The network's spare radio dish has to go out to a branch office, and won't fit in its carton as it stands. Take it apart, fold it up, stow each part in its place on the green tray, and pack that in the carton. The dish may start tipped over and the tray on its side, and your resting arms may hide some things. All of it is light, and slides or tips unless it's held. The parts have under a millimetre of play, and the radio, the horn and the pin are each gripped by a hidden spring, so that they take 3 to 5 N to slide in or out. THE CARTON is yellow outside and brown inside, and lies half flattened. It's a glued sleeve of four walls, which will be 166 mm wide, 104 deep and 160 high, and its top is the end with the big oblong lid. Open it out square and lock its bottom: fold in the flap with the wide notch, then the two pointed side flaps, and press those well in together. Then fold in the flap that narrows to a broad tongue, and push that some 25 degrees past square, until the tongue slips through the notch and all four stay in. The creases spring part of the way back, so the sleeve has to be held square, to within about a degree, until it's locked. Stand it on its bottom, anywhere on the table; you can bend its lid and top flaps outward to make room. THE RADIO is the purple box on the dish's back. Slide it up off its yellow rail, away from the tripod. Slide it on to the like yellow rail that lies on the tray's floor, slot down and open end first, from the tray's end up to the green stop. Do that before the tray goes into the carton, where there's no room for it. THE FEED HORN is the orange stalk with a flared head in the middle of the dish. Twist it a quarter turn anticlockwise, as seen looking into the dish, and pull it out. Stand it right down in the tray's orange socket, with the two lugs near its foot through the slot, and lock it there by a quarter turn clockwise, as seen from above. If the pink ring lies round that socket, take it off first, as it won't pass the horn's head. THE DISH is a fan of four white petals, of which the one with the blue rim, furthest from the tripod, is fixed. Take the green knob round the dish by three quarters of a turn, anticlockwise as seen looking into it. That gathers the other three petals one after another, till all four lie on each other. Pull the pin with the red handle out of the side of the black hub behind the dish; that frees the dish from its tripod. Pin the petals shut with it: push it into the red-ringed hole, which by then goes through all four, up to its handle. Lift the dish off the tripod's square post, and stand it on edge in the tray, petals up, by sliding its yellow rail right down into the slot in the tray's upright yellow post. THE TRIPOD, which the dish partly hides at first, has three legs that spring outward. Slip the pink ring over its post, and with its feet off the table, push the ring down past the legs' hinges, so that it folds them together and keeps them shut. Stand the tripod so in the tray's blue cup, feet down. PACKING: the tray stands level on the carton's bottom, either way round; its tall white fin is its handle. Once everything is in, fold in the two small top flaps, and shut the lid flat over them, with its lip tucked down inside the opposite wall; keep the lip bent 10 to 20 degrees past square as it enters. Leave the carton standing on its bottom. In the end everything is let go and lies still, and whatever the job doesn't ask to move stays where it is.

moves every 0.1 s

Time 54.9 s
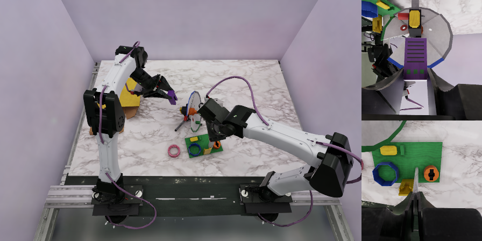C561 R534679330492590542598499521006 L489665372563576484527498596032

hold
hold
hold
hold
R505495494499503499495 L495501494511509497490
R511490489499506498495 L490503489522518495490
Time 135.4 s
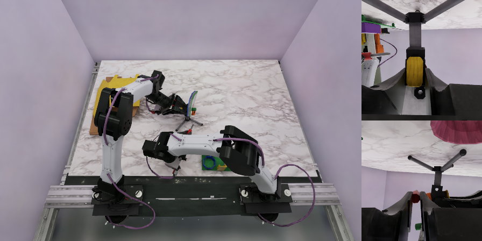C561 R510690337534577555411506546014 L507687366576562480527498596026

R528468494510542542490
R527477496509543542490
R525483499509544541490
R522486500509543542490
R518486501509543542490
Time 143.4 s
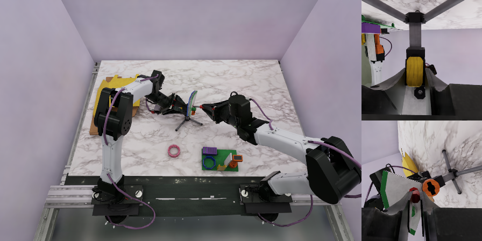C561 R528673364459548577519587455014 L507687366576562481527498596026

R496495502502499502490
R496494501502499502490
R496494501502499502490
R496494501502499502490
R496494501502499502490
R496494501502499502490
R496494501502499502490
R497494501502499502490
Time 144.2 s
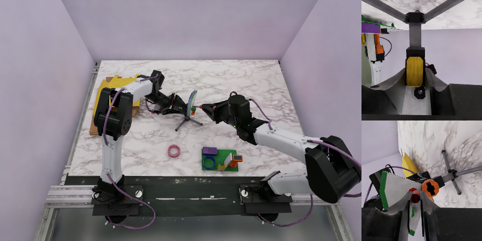C561 R527674364460548578519587455014 L507687366576562481526498596026

R497494501502499502490
R498494501
R498495501
R498496500
R499497500
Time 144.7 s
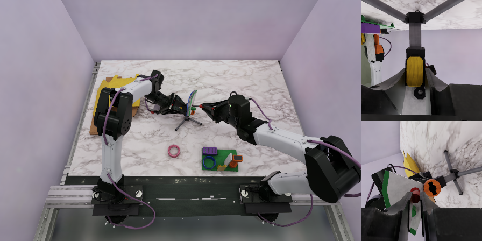C561 R527673365459547578518588457014 L506687366576562481526498597026

R499498500
hold
R501502499
R501502499
R501502499
R501502499
R501502499
R501502499
R501502499
R501502499
R499503500
R497504500
R495504501
R493505501
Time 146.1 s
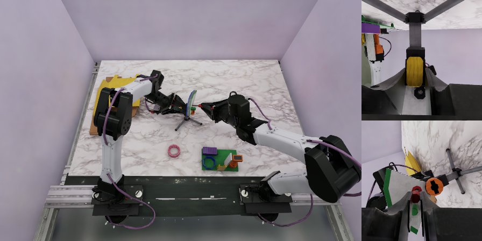C561 R526672365458546578517589457014 L506687366576562481526498597026

R491505502 L502499499
R489505501500499500490 L503498498500501499490
R486505499500498500490 L505496497500501498490
R484505498499496501490 L507495496500502497490
R482505496499496501490 L509493495500502496490
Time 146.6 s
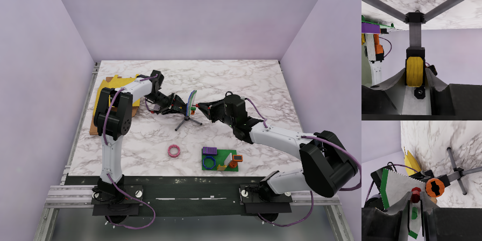C561 R523673365458546578517589457014 L507687366576562481526498597026

R482504495499495501490 L509492494500503496490
R484503494500495501490 L509492495500502496490
R484503494500495501490 L509492495500502496490
R482503493500494501490 L510491494500502496490
R483503493499494501490 L510491494500503495490
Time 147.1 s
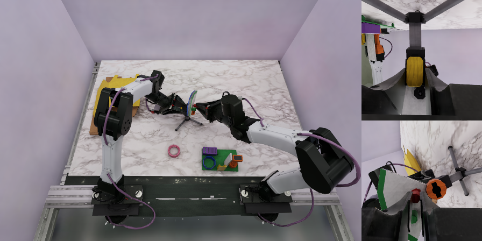C561 R521674366457546578517589457014 L507687366576562481526497596026

R482502491499493502490 L511489493500503495490
R480502490499492502490 L513488492500503494490
R480502489499492502490 L513487492500504494490
R480502489499492502490 L513487492500504494490
R481502488499492502490 L513487492500504494490
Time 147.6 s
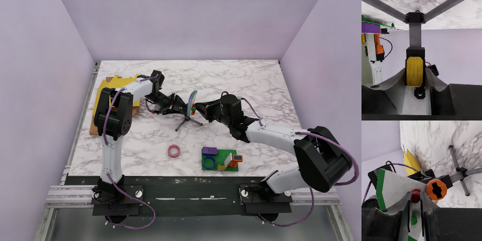C561 R520674366457546578517589457014 L507687366576562481526498596026

R481502488499492502490 L513487492500503494490
R482502488499492502490 L513487493500503494490
R482501489499492502490 L513487492500504494490
R482502489499492502490 L513487492500504494490
R481501488499492502490 L513487492500504494490
R481502488499492502490 L513487493500504494490
R488502493499495501490 L508491496500502496490
R495502497500498500490 L503495499500500498490
R497501498500499500490 L501498500500500499490
R500501500500500500490 L498501501500499500490
R499501499500500500515
R499501499500500500515
R498501499500499500514
R500502500
R502504499
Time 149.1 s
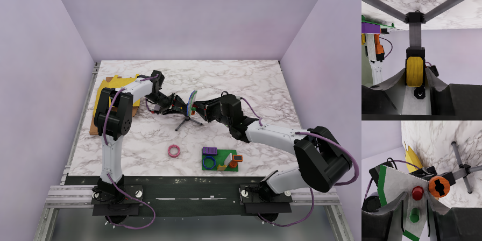C561 R519674366454545577516589457027 L507687366576562481526498596026

R502506498498500497500
R512505495498499497500
R522503491497499497500
R532507487495500494500
R540513484494501490500
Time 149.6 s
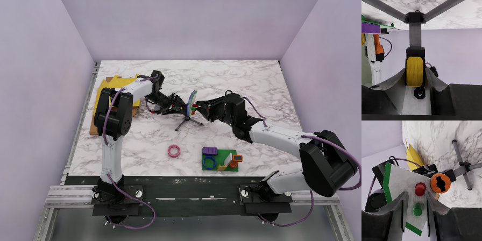C561 R522671365453545576516589457027 L507687366576562481526498596026

R536515480490501482511
R530518475486500474511
R522512473484498466508
R520500475486497462500
R517492474488495458500
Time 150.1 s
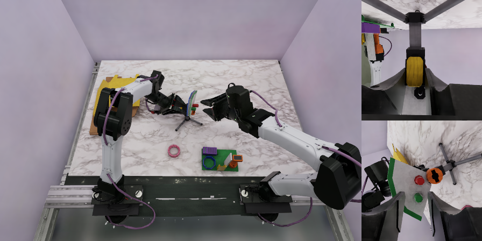C561 R526664360463559571535580452037 L507687366577561481526497597026

R520492471488494453500
R516493472489493450500
R512497475490491448500
R505500477491489447500
R501499479494488447500
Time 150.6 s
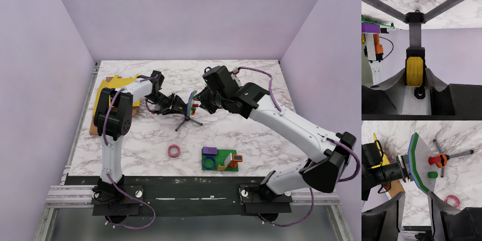C561 R516649355481572566570557458037 L507687366577561481526497597026

R495501481496487448500
R493504482498486449500
R499512485499487450500
R506517487500488451500
R518521492500491457500
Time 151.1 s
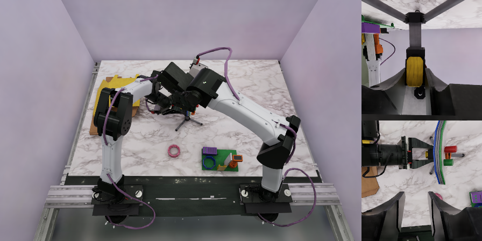C561 R501646351496576565592528473037 L507687366577561481526497597026

R524520497501493463500
R532520505501497471500
R532518512501500478500
R528514512501501483500
R525514509501501485500
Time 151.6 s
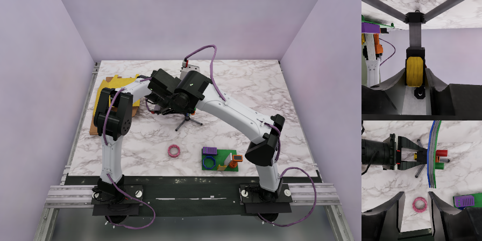C561 R502651351508575566598508480037 L507687366577561481526497597026

R523512507501501487500
R521511505501501488500
R520507504501501489500
R520504504501501489500
R519503504501501490500
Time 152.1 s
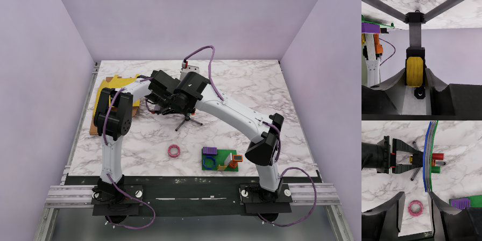C561 R504653353511574566598503480037 L507687366577561481526497597026

R516502502500501492500
R511503500500501494500
R506501498499500497500
R502501498
R500500498
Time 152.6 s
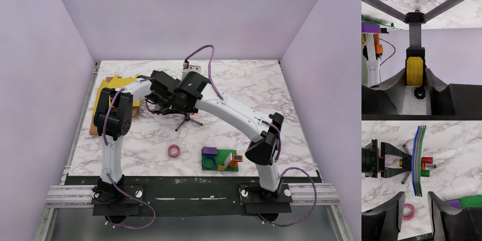C561 R508653353517573566598496479037 L507687366577561481526497597026

R498500499
R498500499
R498500499
R498500499
R498500499
R498500499
R498500499
R498500499
R498500499
R498500499
R498500500
R498499500
R498499500
R498499500
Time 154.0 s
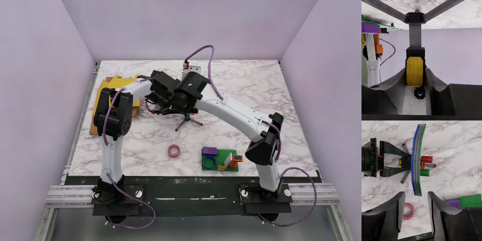C561 R508654353517574565598496479038 L507687366577561481526497597026

R499504506501501501500
R500509511
R503516517
R506519520501501499500
R505513517
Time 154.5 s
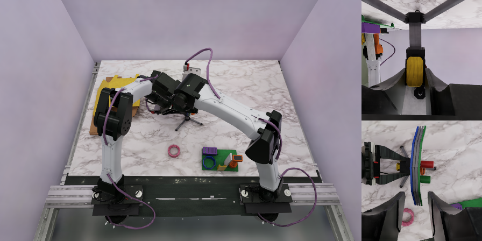C561 R509660357519574565597494478038 L507687366577561481526497597026

R503507515
R500504513502499502500
R501505512
R502504511
R502502510
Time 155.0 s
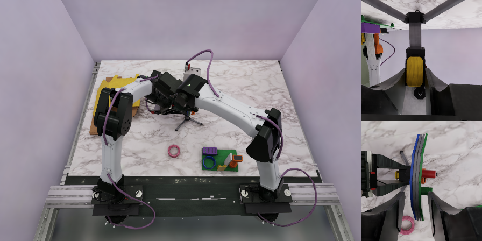C561 R510664361519574565597495477038 L507687366577561481526497597026

R502501508
R502501508
R503502508
R503501507
R503498506
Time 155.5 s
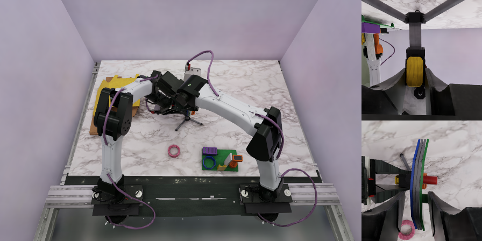C561 R510666363518573565597495478038 L507687366577561481526497597026

R502497503
R502496502
R502496501
R502495501
R502495501
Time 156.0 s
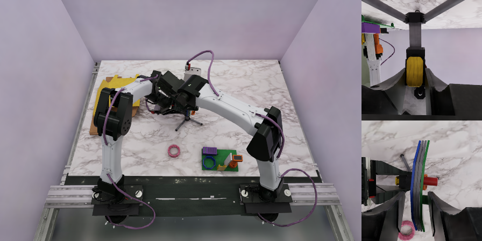C561 R510666363518573566597496478038 L507687366577561481526497597026

R502496501
R501498501
hold
hold
R500501500500500500462
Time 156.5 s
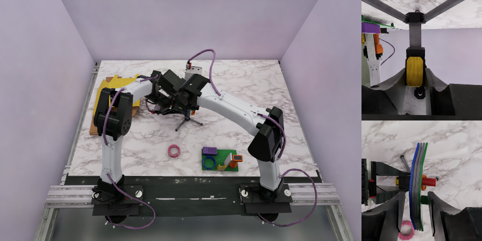C561 R511665364518573566598496478032 L507687366577561481526497597026

R500501500500500500462
R500501500500500500474
R499501500500500500486
R499501500500500500486
R499501500500500500486
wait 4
L501500500500500500517
L501500500500500500517
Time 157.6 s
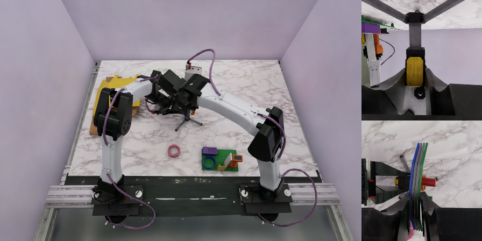C561 R511665364518573566598496479015 L506688366575563481526498597033

L500500500500500500516
L503494501500500496500
L504491501500500495500
L505490501500500494500
L505491501500500494500
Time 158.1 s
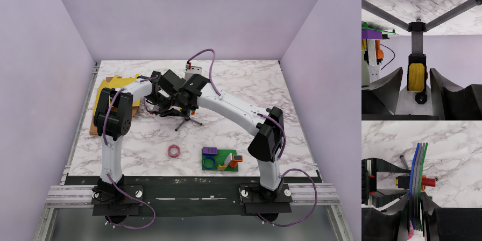C561 R511665364518573566598496479015 L506690366574565482526499597042

L504491501500500495500
L503493501500500496500
L502495501
L501497501
R500494500 L493492503
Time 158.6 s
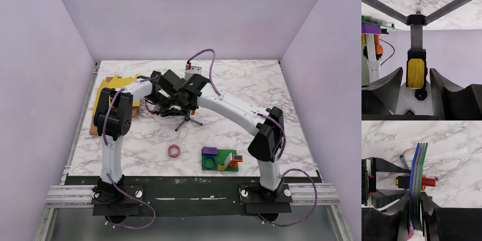C561 R511665364518573566598496479015 L507688366576562481526498597042

R500488500 L484486505
R500481500 L479483505
R499475500 L478479506
R500478500 L486482503502502500500
R502485499 L494486499502503500500
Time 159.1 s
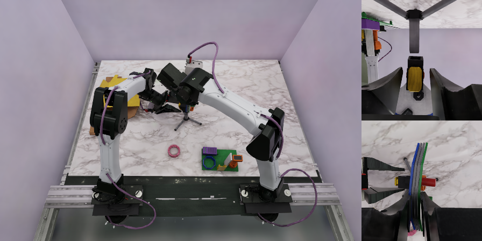C561 R509658364515572567598499479015 L500685369577561483522500598042

R504492497499501497490 L500490496502504500500
R504497497498501497490 L501491497503504500500
R503498498 L502492498503503500500
R502499499 L502492499503503500500
R501499500 L502494499503502500500
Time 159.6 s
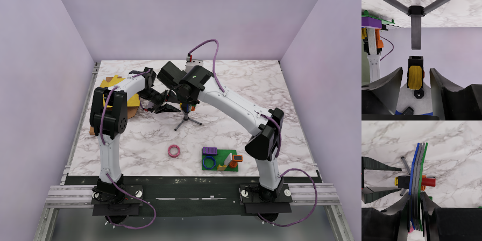C561 R510656364517573566598497479015 L499683368577561482524499597042

L502495499
L501498498
L501498498
L501498499
hold
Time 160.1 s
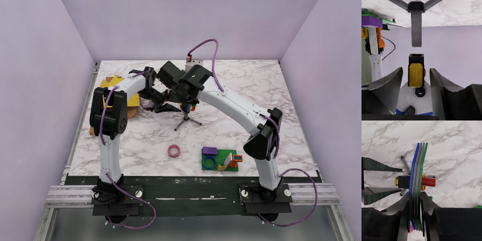C561 R510656364518573566597496478015 L500682368577561481525497597042

hold
L499502501
L499503501
L499503501
L499503501
L499503501
L499503501
L499503501
L499503501
L499503501
L499502501
L499502501
L499502500
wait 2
R503495498498498497490 L500499499509506497540
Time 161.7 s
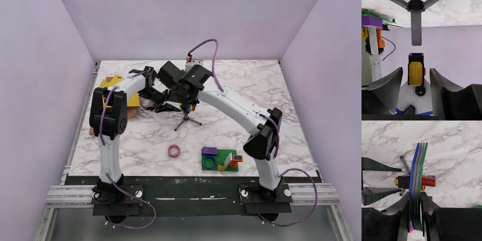C561 R510656364518573566597496478015 L500682368576562482526497597047

R507490495496497495490 L501498498519513493540
R508492491491492493490 L500496495531520489529
R511498487485487491490 L499495493540525486500
R511506482480481489490 L498496489545527484500
R511511480476477489490 L497495485547528482500
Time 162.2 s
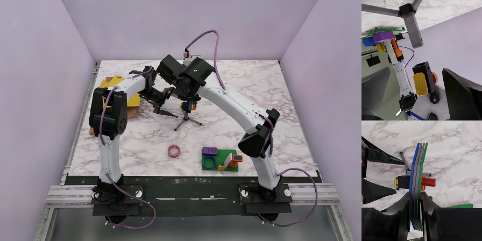C561 R511652362515577562599490488015 L499683366578560485544464582082

R513513477472471490490 L495494482548528482500
R513512474469466491490 L494492483550528481500
R513510471469461495490 L493494482550527482500
R512509469469459498490 L493497482551527482500
R513509465470456502490 L493499481551526483500
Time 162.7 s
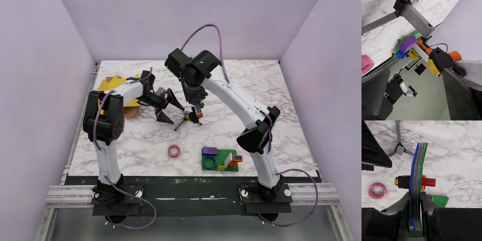C561 R515657358504592539595484527015 L497685358583554488554425538082

R514504461472455506490 L493501482552526483500
R517498458475454511490 L493502483552525483500
R515490459479454517490 L493502484553525483500
R514486459483454523490 L493504484553524484500
R513487458486454527490 L493504484554524484500
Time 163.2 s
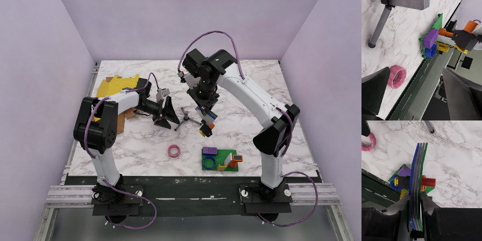C561 R525659347486599510573503569015 L493689349587548491545413479082

R515490457488455530490 L493504484554523484500
R515490456491456532490 L494504485554523484500
R517490456494460534490 L494505483552521485500
R519490455496464535490 L494505481549520486500
R521491455499469536490 L494505477547519487500
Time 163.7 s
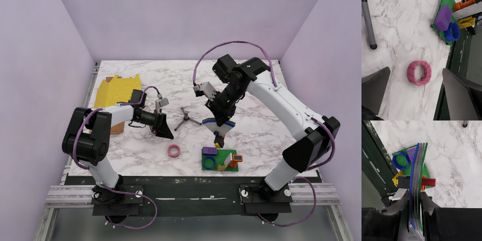C561 R537659334461591490535525590015 L489693340591541494525434430082

R521492457500472536490 L494505476546518487500
R516495462502477534490 L493505474546518487500
R510498466502480532490 L493505473545517487500
R502501471501484527490 L494504476544516488500
R497503475500487522490 L496502477542515488500
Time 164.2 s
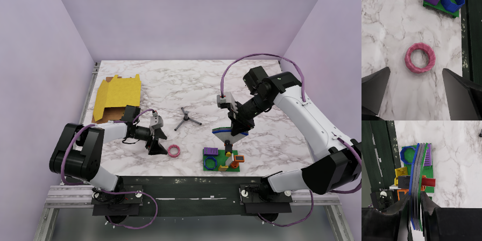C561 R548660326441579485510526596015 L485698328593536495506471404082

R493507480499490517490 L498499482535513489500
R491512483497493514490 L499498486529511490500
R490514485496495512490 L500496493519508492500
R490514486496497511490 L502496495512505493500
R490506486496498511490 L503495497507504494500
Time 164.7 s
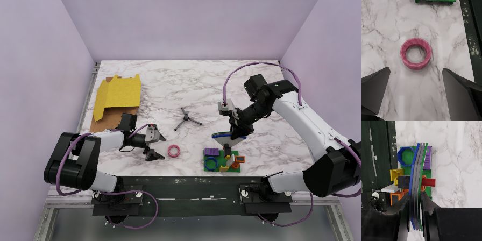C561 R548667325438577482502524597015 L483699324594533495496497400082

R490500487496498511490 L503495496504503495500
R490494487496499511490 L503495496503503495500
R490493486495499510490 L503495496502502495500
R490493485495499510490 L502496496501502495500
R490493485495499510490 L501497497500501497500
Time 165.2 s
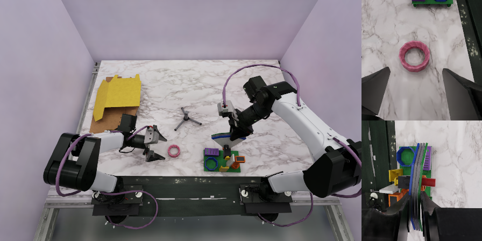C561 R548668325438576482502524597015 L484698323595530495494500400082

R490493487495499510490 L501498499
R491493489495500509490
R492494492495500507490
R494495494496500505490
R495496496498500504490
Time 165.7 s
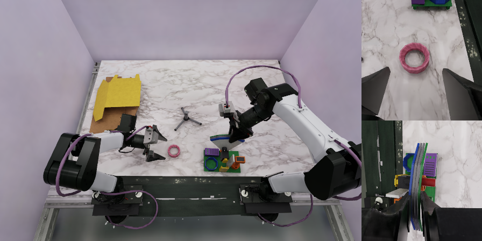C561 R546667322433571479499527596015 L484697323596528494494501400082

R497498498
hold
hold
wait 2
R503500498
R505499496
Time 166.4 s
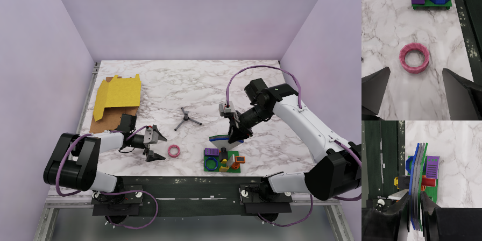C561 R546666321431569479499528596015 L484697323596528494494500400082

R507498495502500499490
R506499495
R505502494
R505505494501500499490
R505505495
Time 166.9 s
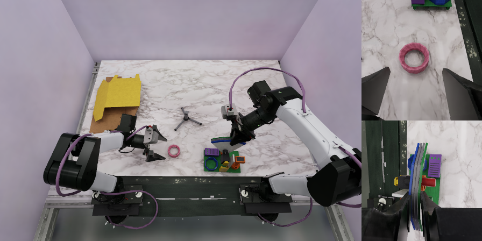C561 R547666318431569480499527596015 L484697323596528494494500400082

R504503498
R502501502
R502501503
R502502503
R501502502
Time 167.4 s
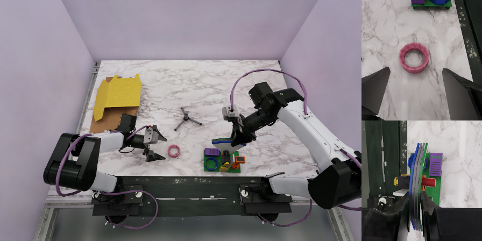C561 R548666318431569481499526597015 L484697323596528494494500400082

R501502502
R501502502
R501502502
R501502502
R501502501
R501501501
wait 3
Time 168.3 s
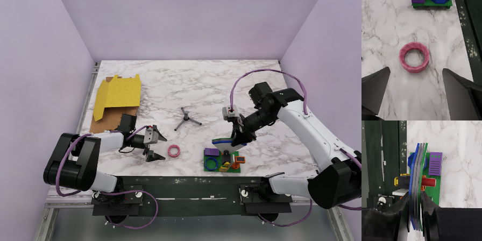C561 R548667318431570481499526597015 L484698323596529494494500400082

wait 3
R500503500
R500506500
R500508500
R500508497500499501490
R499507494
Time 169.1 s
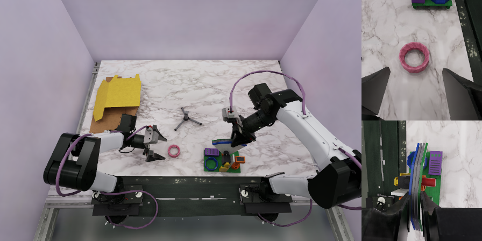C561 R548668318432570480499526596015 L484698323596529494494500400082

R499506493
R499503494
R499500496
R499498497
R499498497
R499498496
R499498496
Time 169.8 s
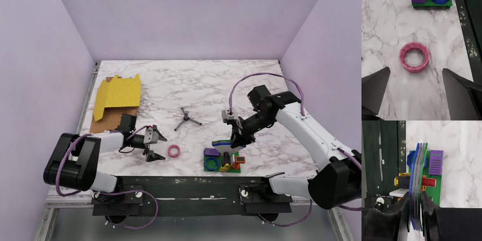C561 R548670317431570480499526597015 L484698323596529494494500400082

R499498496
R499499498
R498500498
R498500499
R498500499
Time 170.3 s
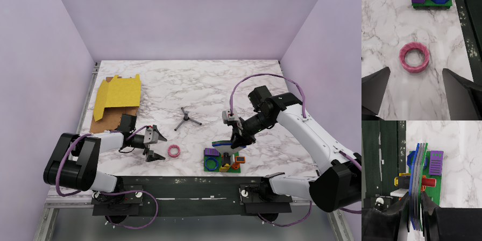C561 R548670317431570481498525597015 L484698323596529494494500400082

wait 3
R498500499
R497501499
R497503498
R498506498500500500490
R499507498
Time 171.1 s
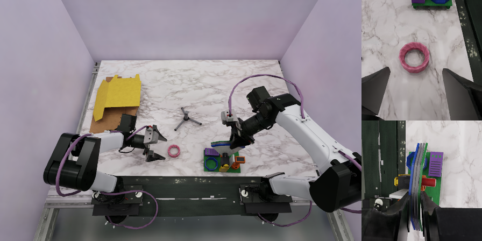C561 R548671317431570481498524597015 L484698323596529494494500400082

R500507498501501500490
R500507499
R501507500502501500490
R501505501
R501506500
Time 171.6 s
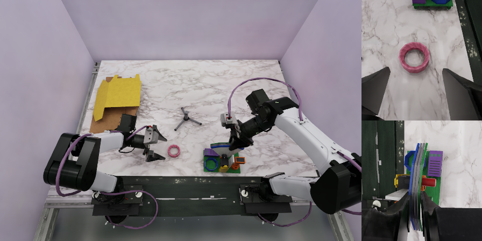C561 R548674316431570482498524597015 L484698323596529494494500400082

R500507500502500500490
R500508499
R500509500
R501506500
R501506501
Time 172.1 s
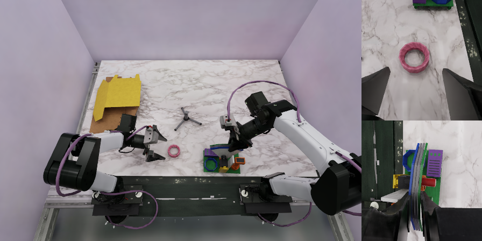C561 R547677316431570482498524597015 L484698323596529494494500400082

R501507501
R501508501
R501508501
R501505501
R501504501
